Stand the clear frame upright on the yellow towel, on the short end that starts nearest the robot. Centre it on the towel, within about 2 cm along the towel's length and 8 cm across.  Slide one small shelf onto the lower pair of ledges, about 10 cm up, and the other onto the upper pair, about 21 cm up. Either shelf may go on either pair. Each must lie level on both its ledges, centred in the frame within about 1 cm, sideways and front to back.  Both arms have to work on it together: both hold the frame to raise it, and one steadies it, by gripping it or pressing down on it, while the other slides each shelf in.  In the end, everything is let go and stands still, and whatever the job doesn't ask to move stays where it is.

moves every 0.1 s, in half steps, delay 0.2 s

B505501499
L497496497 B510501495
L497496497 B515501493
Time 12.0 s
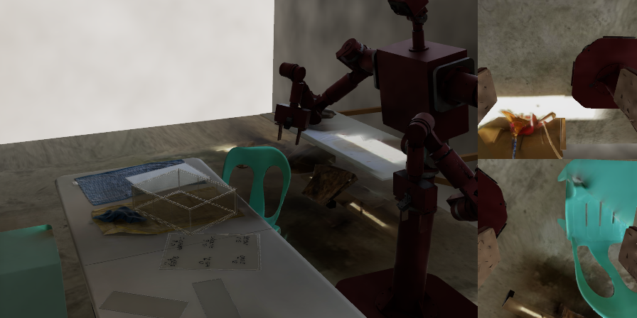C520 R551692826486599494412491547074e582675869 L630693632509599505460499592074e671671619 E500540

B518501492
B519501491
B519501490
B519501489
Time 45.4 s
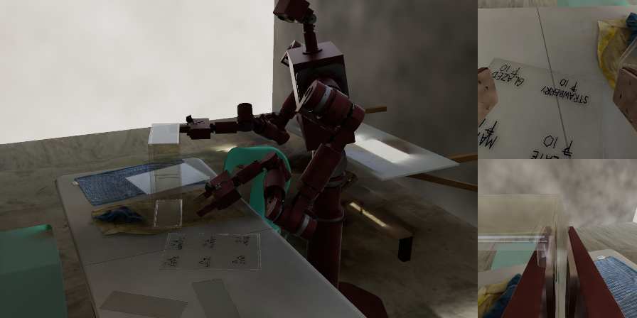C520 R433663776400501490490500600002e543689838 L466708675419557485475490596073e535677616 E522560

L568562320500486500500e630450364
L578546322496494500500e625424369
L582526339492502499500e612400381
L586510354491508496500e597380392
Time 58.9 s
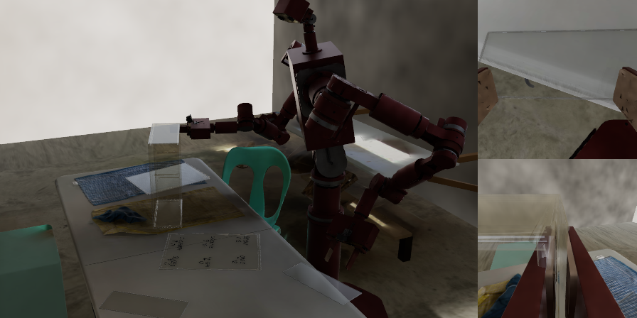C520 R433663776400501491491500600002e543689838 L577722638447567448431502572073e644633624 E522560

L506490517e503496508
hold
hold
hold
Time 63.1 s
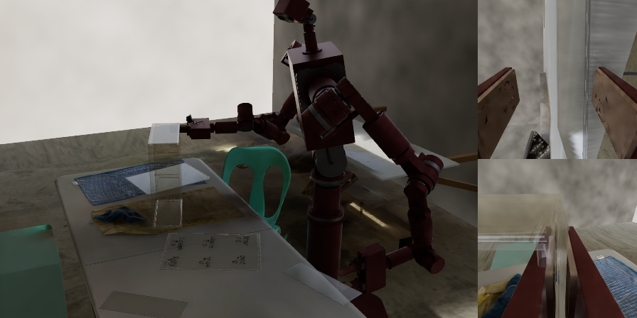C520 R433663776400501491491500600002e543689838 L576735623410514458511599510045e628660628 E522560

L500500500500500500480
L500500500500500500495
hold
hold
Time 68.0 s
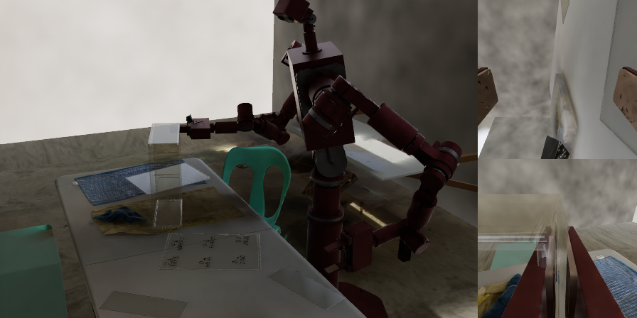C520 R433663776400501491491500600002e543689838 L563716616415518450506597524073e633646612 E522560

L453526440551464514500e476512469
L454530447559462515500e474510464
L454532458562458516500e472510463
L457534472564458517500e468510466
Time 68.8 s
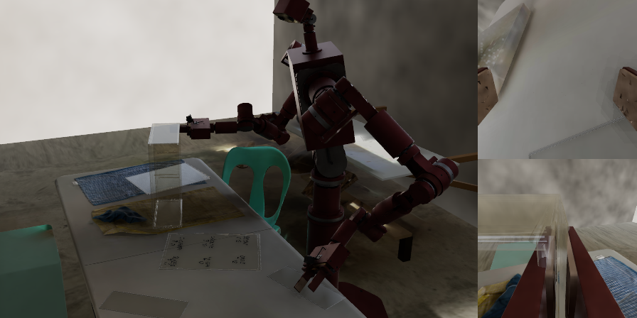C520 R433663776400501491491500600002e543689838 L545729601443554438454542579073e623650599 E522560

L474514533550474509500e477500476
L480508535541480505500e481500482
L484504528531484504500e486500486
L491502516518490503500e490500492
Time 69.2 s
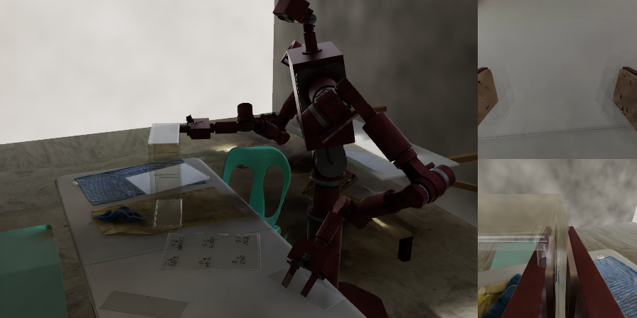C520 R433663776400501491491500600002e543689838 L539732608450573453435505576073e618650593 E522560

L498500506506498500500e497500497
hold
hold
hold
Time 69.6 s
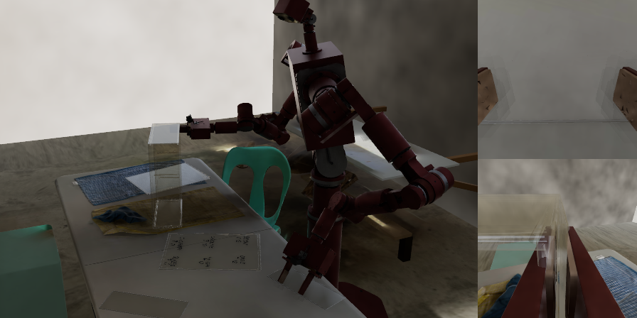C520 R433663776400501491491500600002e543689838 L538732610451575456434500575073e616650592 E522560

hold
L498510499
L496522499
L498520499
L502512501
L505510504
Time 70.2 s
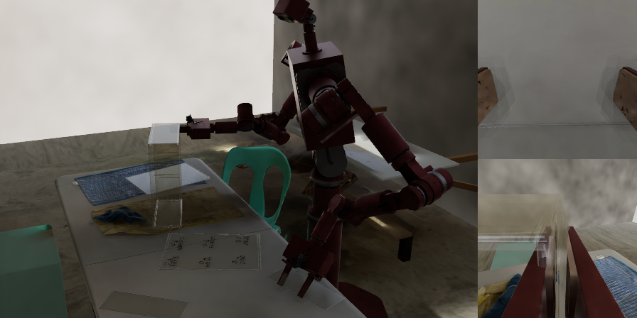C520 R433663776400501491491500600002e543689838 L538735610451575456434501575073e616651592 E522560

L505508504
L508506507
L511506511e513504516
L516504515e517502517
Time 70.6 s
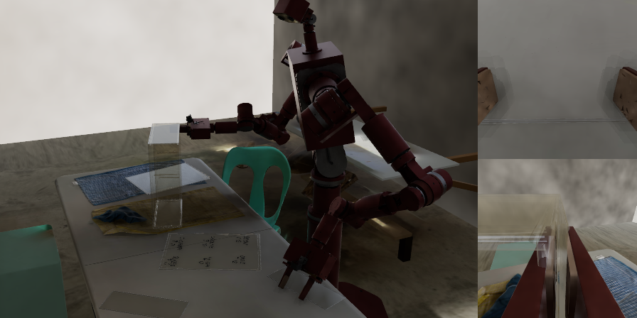C520 R433663776400501491491500600002e543689838 L539737610451575456433500575073e617652594 E522560

L520502519
L524502520503500497500
L515502512
L516502513
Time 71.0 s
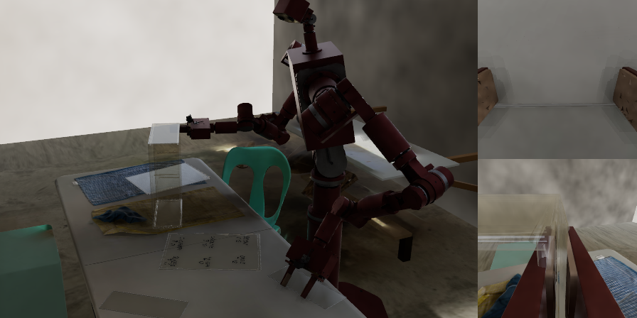C520 R433663776400501491491500600002e543689838 L541737613450575456434500575073e619652596 E522560

L521502517501498496500
L524502520
L515502512
L515502512
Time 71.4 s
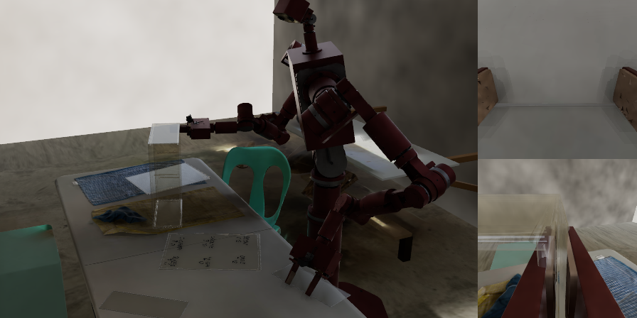C520 R433663776400501491491500600002e543689838 L545737616452576456433500574073e620651598 E522560

L519502516
L521502517501498498500
L516502513
L515502512503500497500
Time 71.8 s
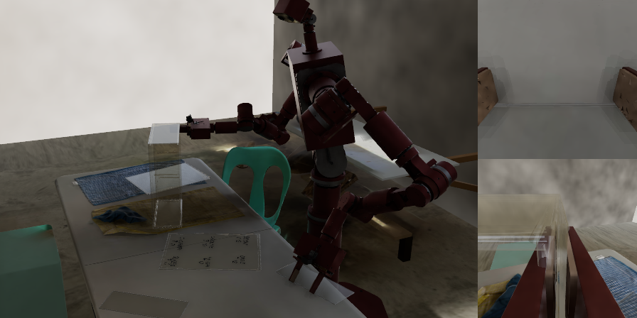C520 R433663776400501491491500600002e543689838 L548737619452576456432500573073e622651599 E522560

L516502513
L512502509e515494512
L505492504e515492510
L500480500
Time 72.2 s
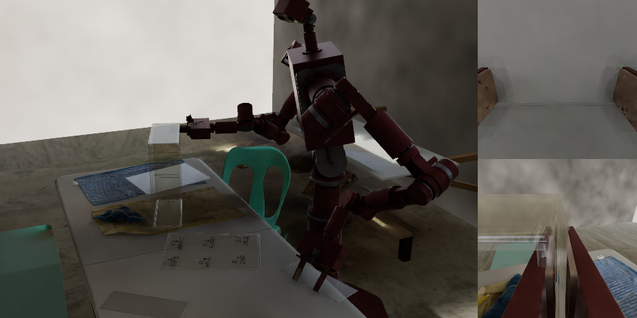C520 R433663776400501491491500600002e543689838 L551737621453577457432500574073e624650601 E522560

L502474501
L505472504
L509472506
L507480505
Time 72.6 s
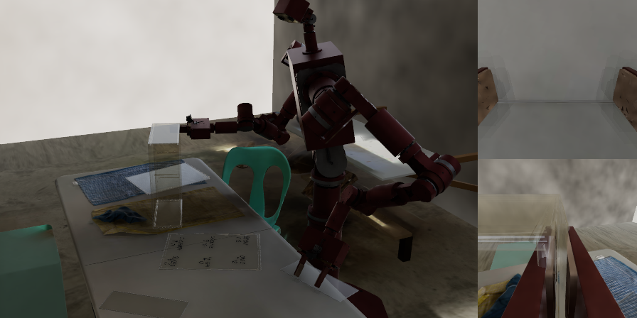C520 R433663776400501491491500600002e543689838 L551733622454578458432500573073e626648602 E522560

L504492501
hold
hold
hold
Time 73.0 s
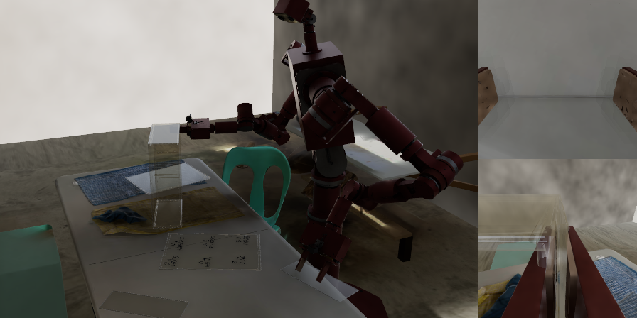C520 R433663776400501491491500600002e543689838 L552730623454578458432500574073e628646603 E522560

L507500503e504500506
L524500510496498500500e517496522
L546498520490496503500e531494542
L563492536489496506500e541486559
L573484550487498510500e546478568
L574474564487500510500e546474574
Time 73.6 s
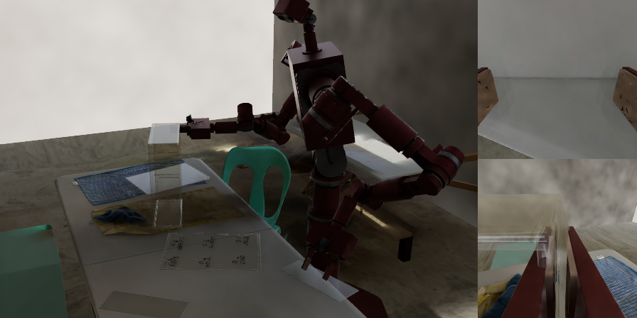C520 R433663776400501491491500600002e543689838 L560729627453574453431502572073e632644609 E522560

L564468571492502510500e540472572
L555466573496502511500e534470567
L540470563496504509500e526474553
L523480539498502506500e515484534
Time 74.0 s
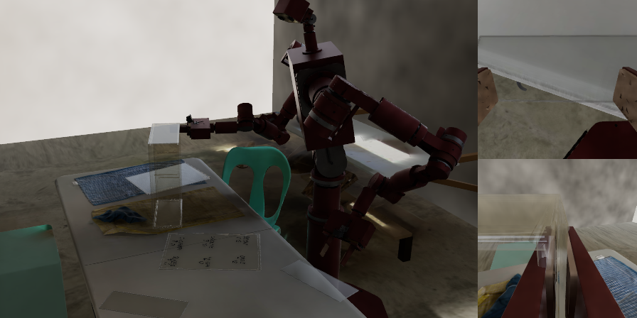C520 R433663776400501491491500600002e543689838 L574723641446567448431501572073e640639622 E522560

L511492515e506494513
L503498503
hold
hold
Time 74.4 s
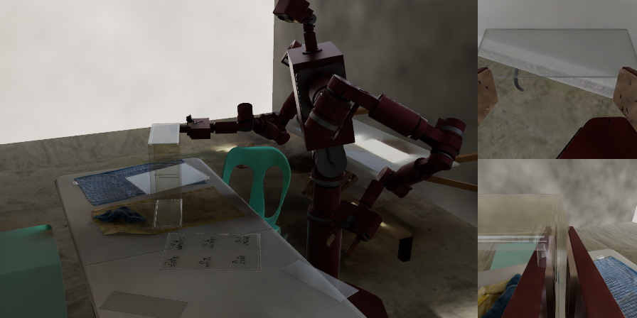C520 R433663776400501491491500600002e543689838 L577720646444565448432500573073e643637628 E522560

hold
L504504495489508496500
L508506490475516492500
L509508488471516493495
L506508490473516492495
L506508490473518492500
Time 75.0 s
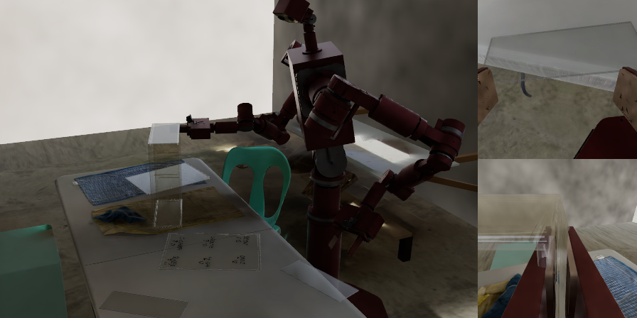C520 R433663776400501491491500600002e543689838 L579721644442560444439514578070e642638630 E522560

L509508488472516493500
L507508488471516493495
L506508490471518493495
L506510490473518492495
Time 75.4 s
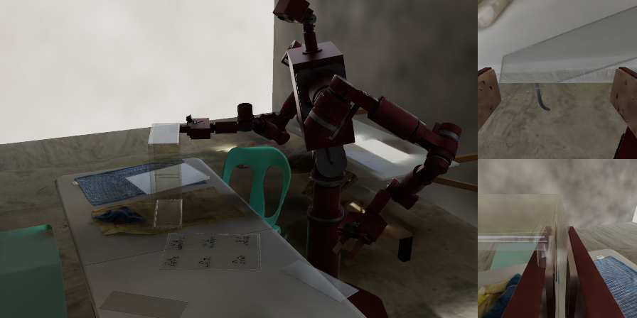C520 R433663776400501491491500600002e543689838 L581723642438551440451534580066e641642632 E522560

L507510488473516492500
L505508487471516493500
L504508489471516493500
L504510489472516493495
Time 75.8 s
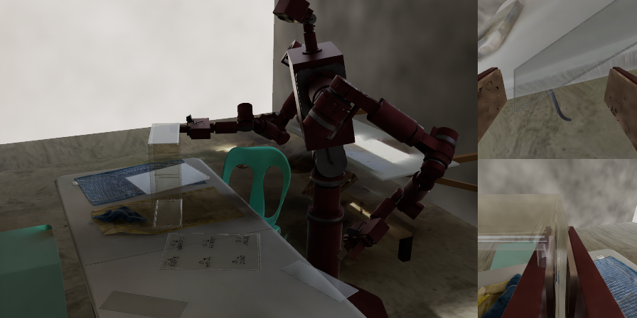C520 R433663776400501491491500600002e543689838 L582725639433543439465554576062e639645633 E522560

L504510489472518493495
L504508489471518491495
L504508489471516491500
L503510488471516493500
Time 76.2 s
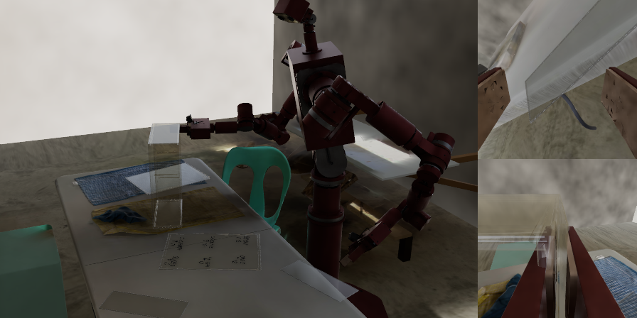C520 R433663776400501491491500600002e543689838 L583727637427534440478571567055e637650634 E522560

L501510487472518493500
L501510487473518492495
L503510488471516491495
L501510487471516493495
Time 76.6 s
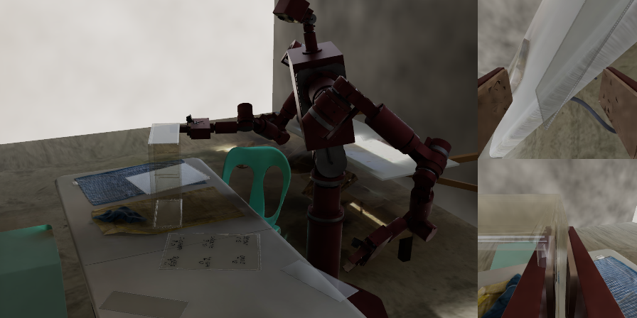C520 R433663776400501491491500600002e543689838 L584729635422527444491585553051e635653634 E522560

L498510488472518493500
L496510488472518493500
L494510487471516493500
L492510488473516492500
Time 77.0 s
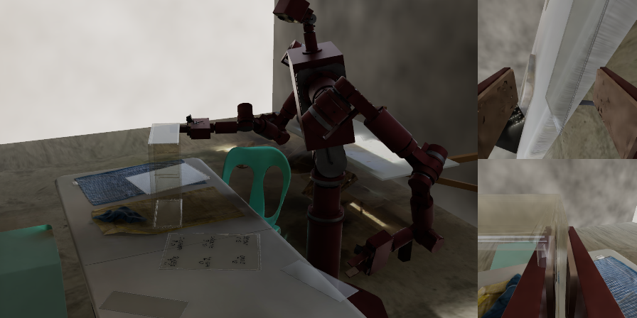C520 R433663776400501491491500600002e543689838 L584731632416520450502594533047e632657634 E522560

L491508490473518492500
L488510487479514494500
L480512486486508497500
L483510489490506498500
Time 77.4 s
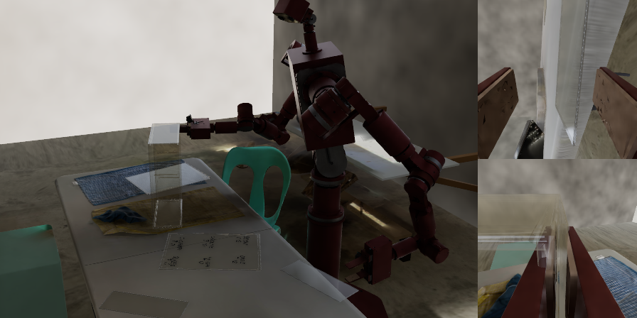C520 R433663776400501491491500600002e543689838 L582733629411515456510598514046e629660632 E522560

L481506488
L477504489
L477504489
L478502489
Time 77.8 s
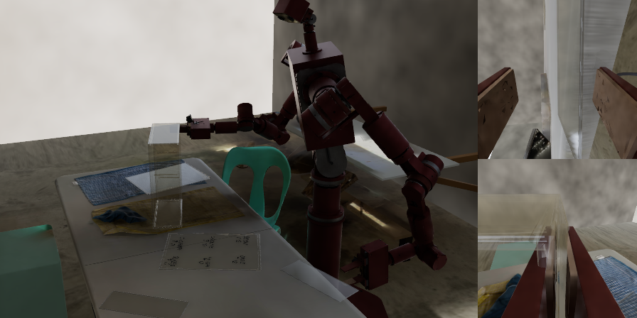C520 R433663776400501491491500600002e543689838 L578735627410514458511599510046e627662630 E522560

L482502491
L484502492
L491502494500500500460
L496500499500500500460
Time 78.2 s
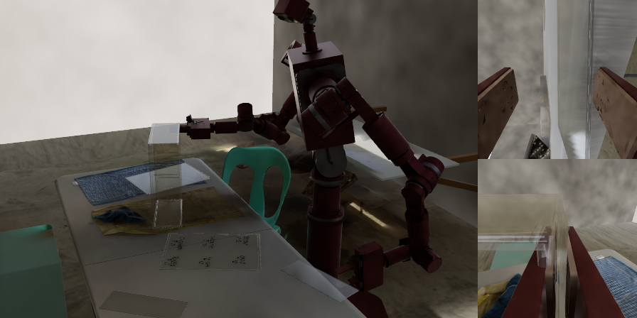C520 R433663776400501491491500600002e543689838 L574735625410514458511599510046e627662627 E522560

L500500500500500500479
L500500500500500500492
hold
hold
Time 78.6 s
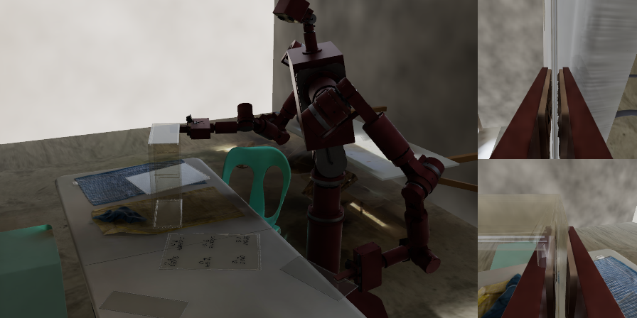C520 R433663776400501491491500600002e543689838 L574735625410514458511599510003e627662626 E522560

hold
L500496500
L502492501
L502488501
L504484501
